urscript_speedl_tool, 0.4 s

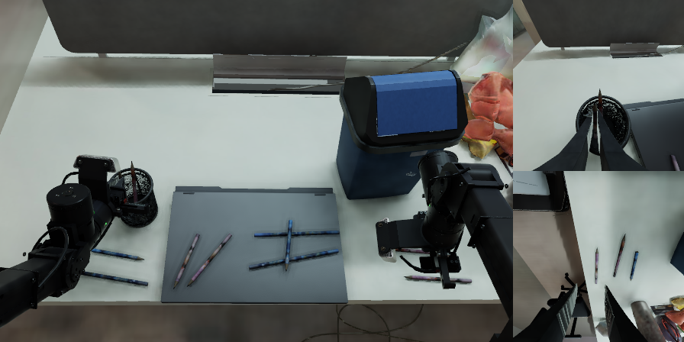R 339 741 332, 17 99 -1, 6 0 100, 38. L -247 735 477, 15 40 90, 99 -4 -14, 7. Camera 856, 2 82 57, 100 -3 0

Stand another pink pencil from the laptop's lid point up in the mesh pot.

speedl(in_tool([0.000, 0.000, 0.000, 0.00, 0.00, 0.00]), a=5) # right
rq_move(143) # right
speedl(in_tool([-0.003, 0.004, 0.001, -0.02, 0.00, 0.00]), a=5) # left
rq_move(181) # left
